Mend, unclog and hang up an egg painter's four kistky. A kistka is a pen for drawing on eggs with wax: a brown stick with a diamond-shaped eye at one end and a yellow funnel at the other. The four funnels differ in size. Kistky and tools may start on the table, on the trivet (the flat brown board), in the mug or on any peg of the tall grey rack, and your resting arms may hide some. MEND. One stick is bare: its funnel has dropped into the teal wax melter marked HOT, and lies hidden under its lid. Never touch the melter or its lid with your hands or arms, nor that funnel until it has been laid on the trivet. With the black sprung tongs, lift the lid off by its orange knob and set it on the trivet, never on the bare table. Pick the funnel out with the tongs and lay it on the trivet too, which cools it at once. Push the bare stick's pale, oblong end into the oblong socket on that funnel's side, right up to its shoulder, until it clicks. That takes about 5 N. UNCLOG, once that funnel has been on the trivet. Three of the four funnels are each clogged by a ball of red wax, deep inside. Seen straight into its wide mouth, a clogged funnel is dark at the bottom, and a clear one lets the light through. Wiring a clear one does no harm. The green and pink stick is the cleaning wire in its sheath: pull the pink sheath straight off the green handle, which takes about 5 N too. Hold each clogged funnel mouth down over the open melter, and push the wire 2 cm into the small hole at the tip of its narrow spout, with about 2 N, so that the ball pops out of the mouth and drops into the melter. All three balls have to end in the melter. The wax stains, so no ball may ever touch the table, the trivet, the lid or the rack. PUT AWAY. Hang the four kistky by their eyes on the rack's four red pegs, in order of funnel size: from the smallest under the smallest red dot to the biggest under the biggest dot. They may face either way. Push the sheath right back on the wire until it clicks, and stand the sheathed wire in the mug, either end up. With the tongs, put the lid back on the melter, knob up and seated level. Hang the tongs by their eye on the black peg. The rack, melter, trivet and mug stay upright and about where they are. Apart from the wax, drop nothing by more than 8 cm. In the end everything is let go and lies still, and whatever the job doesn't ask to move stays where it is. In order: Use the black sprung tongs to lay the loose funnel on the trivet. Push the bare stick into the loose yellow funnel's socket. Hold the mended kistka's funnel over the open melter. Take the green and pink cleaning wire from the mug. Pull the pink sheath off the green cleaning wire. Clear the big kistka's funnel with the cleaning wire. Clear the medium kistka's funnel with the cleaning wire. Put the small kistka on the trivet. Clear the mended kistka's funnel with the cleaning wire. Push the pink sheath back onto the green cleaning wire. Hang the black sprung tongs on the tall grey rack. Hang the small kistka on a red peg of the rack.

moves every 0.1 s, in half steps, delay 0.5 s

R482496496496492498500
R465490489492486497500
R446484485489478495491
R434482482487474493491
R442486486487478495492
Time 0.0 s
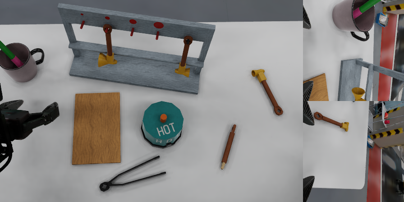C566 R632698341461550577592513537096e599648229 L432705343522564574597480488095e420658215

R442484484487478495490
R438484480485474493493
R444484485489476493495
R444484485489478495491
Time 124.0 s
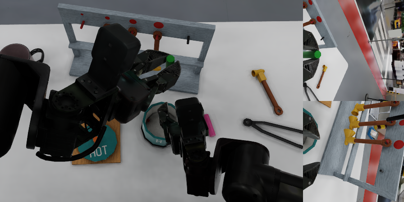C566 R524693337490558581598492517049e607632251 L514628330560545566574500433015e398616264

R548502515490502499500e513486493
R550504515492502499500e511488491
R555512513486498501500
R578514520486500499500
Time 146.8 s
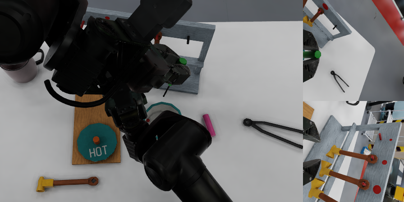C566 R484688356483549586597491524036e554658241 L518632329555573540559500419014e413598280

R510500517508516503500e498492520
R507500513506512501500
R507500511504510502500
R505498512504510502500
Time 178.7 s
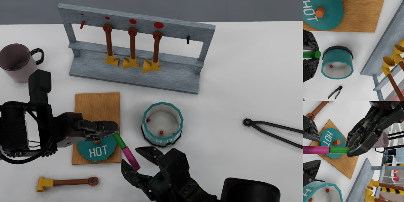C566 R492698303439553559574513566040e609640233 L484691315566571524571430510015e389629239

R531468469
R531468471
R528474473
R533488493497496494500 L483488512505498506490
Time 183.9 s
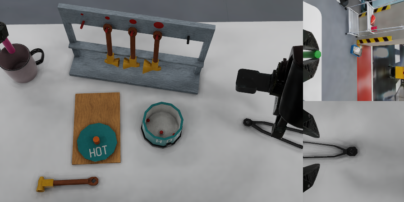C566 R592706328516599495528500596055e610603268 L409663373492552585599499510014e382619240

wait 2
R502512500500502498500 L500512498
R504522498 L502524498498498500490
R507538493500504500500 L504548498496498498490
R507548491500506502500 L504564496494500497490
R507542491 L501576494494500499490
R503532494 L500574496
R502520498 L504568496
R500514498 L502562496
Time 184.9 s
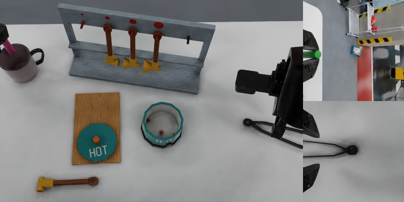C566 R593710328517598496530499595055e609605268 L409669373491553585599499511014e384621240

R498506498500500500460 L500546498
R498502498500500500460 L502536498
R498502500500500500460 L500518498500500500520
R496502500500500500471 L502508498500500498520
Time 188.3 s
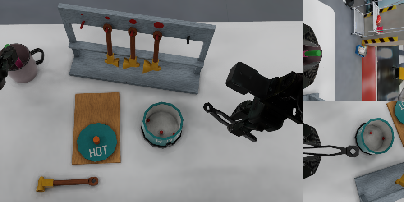C566 R552689321467594514538499592018e620606253 L410675364491554584599499511032e381621233

R464486485503498514490e506514481
R462488484504498516490
R444480481508496521490
R435480474508494523490
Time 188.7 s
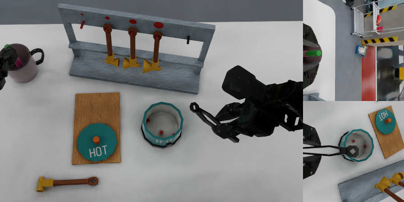C566 R539684318453586519536499593018e622607249 L410675364491554584599499511032e381621233

R464488481503496514490
R464488483503498514490
R446480483506496520490
R433480474506494523490
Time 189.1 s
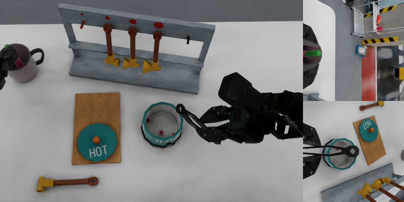C566 R528680315441578522534500594018e623609246 L410675364491554584599499511032e381621233

R460490484505496514490
R457498488504498516490
R439498496506498522490
R431504493506498523490
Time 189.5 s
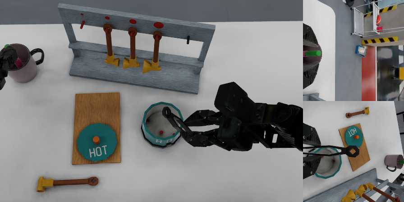C566 R520677312433570523532500595018e624610244 L410675364491554584599499511032e381621233

R431508497506498523490e473558495
R430512501505498526490e465568495
R428514505505500526490
R428514507507500525514
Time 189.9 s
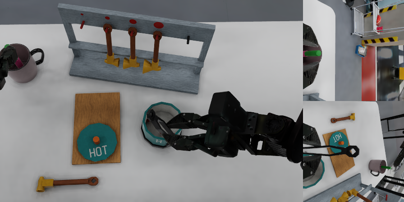C566 R509674311423559525530499595018e622615242 L410675364491554584599499511032e381621233

R430514505504498524500
R440516502502498520500
R454512502504500516494
R464510502503500512500
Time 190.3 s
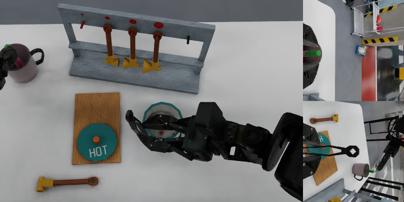C566 R495675312414543527529499596018e616626242 L410675364491554584599499511032e381621233

R470508501501500510504
R474506503501500508506
R480506500501498508505
R484504500503498506500
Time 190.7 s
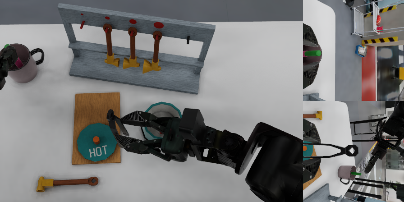C566 R482677313408527528529500596028e607637243 L410675364491554584599499511032e381621233

R486506501502500504500
R484504500500500504500
R484504500501500506500
R488502501
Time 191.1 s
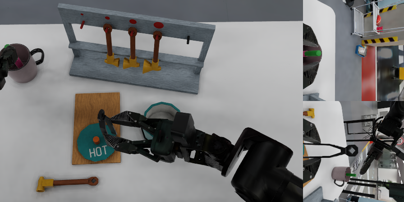C566 R477678314406522528528500596031e603641243 L410675364491554584599499511032e381621233

R494504499
Re495506494
hold
hold
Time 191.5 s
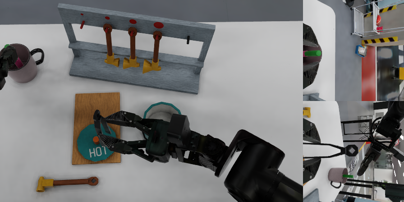C566 R474678314406518528529500596032e601643243 L410675364491554584599499511032e381621233

hold
hold
R492508503 L505506489496508502500
R486516505 L512510479490514505500
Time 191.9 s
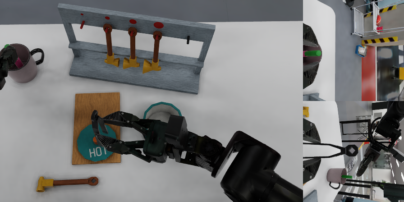C566 R474679314406518528529500596032e599644242 L410675364491554584599499511032e381621233

R477526508 L518516460485522512500
R469534511 L529518451483528514500
R477536506 L529518447483532514500
R490532503 L529518447481532514500
R498528502 L527518445481530516500
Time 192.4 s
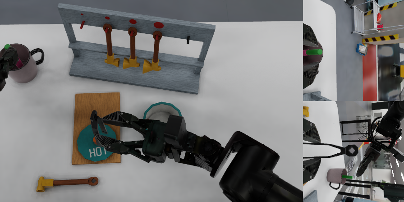C566 R472680315406518528528500596032e597646243 L411677362494557582600501506032e380619233

R500526500 L529516447483532514500
R500516498500500500481 L529518445481532514505
R500510498500500500481 L527520445481530516505
R498504498500500500485 L531518447483532514506
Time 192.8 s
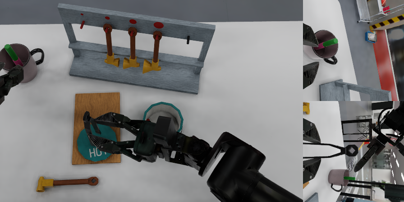C566 R468687316406517528528500596032e592648244 L418682350506568573598511481032e377613231

R500502498498500500489 L531518447481532514500
R500502498498500500489 L527518447481530514500
R500504498500500500489 L533516449483532514500
R500504498 L533518445481532514500
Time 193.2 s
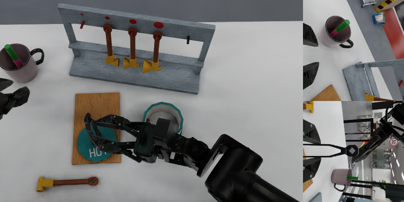C566 R468689316406517528528499596025e590649244 L424686338514578561589516458036e376610232

L535520444481532514500
R500498498 L533518447481532514500
R500492498 L535520444481532512500
R502478500 L535518446481532512500
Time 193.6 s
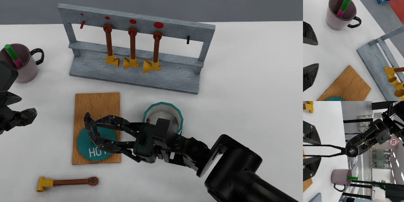C566 R468689316406517528528500596025e590649244 L429691327517587545575518437039e377610235

R502464504 L533520445481532514500
R501454506 L533520445481532514505
R501452506 L531522443481532514505
R503468506 L531522443481532514505
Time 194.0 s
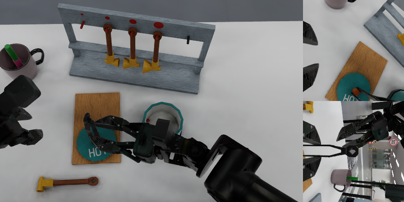C566 R468689315406518528528500596025e591649244 L435695315517594529558514420039e379610240

R503482506 L529520443481530514500
R503494506e497504494 L519512464489520509500
R500492504e497504494 L513510471491516509500
R498494502 L511512471489518509500
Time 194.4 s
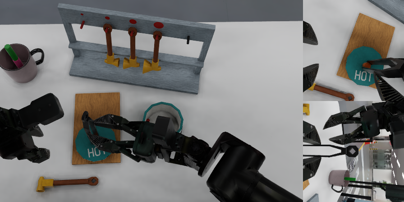C566 R468682315406518527528501596025e593648244 L441699304512598513537508407042e383610247

R498492502 L517512468489518507500
R500494504 L510508477493514507500
R500496502 L508506481494510505500
L506506483494508505500
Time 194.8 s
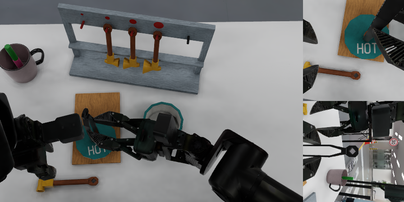C566 R468682316406518528528500596025e594647244 L444702297507600504525502403044e386610253

L505504485494508505500e510482521
L505504487494508505500e510480523
L501504492496508504500
L503504488496508502500
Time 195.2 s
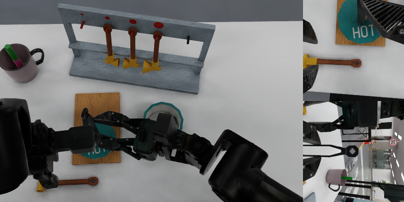C566 R468681316406517528528500596025e593648243 L448704292502600497514497401044e389608258

L503504490496504502500
L502500496
hold
hold
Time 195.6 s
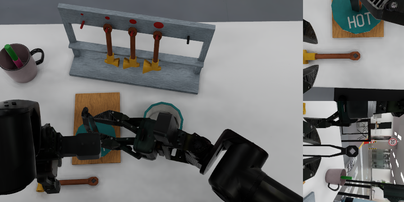C566 R468680316406517528528500596025e593648243 L449705289499600494508494401044e391607261

hold
R517490504 L498512498
R535480511498498500490 L496524498
R556472519500496500490 L496534496
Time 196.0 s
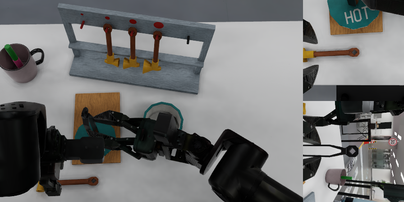C566 R468680316406517528528500596025e594647243 L449705288499600493507493400044e392607262

R564466522500496498490 L497536494
R569464523500496498490 L497536494
R542476516 L498524496
R546486516 L498518496
R558484514500496500490 L500516498
